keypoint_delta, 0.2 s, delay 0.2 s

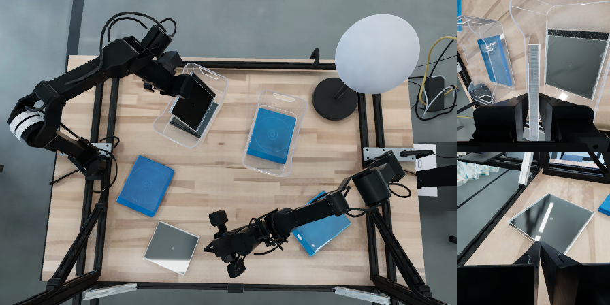R -61 940 -107, -81 50 -30, -35 1 94, 0. L -130 849 342, 57 80 -17, -72 59 36, 10. Camera 1012, 0 98 20, 100 0 0

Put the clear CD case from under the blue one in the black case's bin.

R491502495501496495500496495 L532540484482509508470525514
